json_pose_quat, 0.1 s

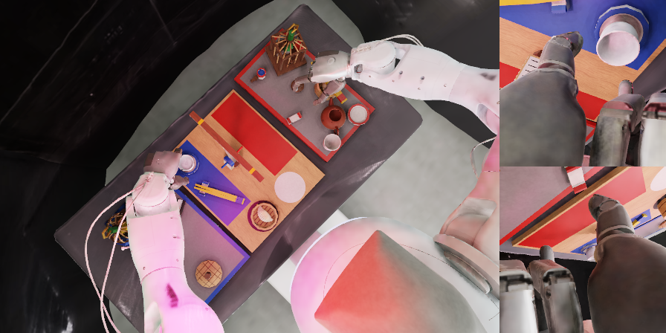R 477 -297 118, 2 39 -92, -97 -22 -11, 62, tips -55 -59 201, -53 -132 202, -25 -78 96, -5 -80 91, 13 -87 81. L 576 147 118, -6 2 -100, 91 -42 -6, 61, tips -54 60 199, -53 132 199, -27 76 99, -5 79 94, 13 84 84. Camera 381 40 1010, 6 -6 -100, -69 -73 0
{"right": {"position": [0.477, -0.297, 0.118], "rotation": [0.162, -0.771, 0.605, 0.117], "gripper": 0.062, "thumb": [-0.055, -0.059, 0.201], "index": [-0.053, -0.132, 0.202], "middle": [-0.025, -0.078, 0.096], "ring": [-0.005, -0.080, 0.091], "little": [0.013, -0.087, 0.081]}, "left": {"position": [0.576, 0.147, 0.118], "rotation": [0.025, -0.842, -0.539, 0.020], "gripper": 0.061, "thumb": [-0.054, 0.060, 0.199], "index": [-0.053, 0.132, 0.199], "middle": [-0.027, 0.076, 0.099], "ring": [-0.005, 0.079, 0.094], "little": [0.013, 0.084, 0.084]}}

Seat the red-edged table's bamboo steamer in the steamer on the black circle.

{"right": {"position": [0.446, -0.329, 0.121], "rotation": [0.100, -0.844, 0.526, 0.040], "gripper": 0.078, "thumb": [-0.058, -0.053, 0.201], "index": [-0.056, -0.140, 0.201]}, "left": {"position": [0.549, 0.173, 0.123], "rotation": [0.029, -0.837, -0.545, 0.039], "gripper": 0.064, "thumb": [-0.054, 0.061, 0.199]}}
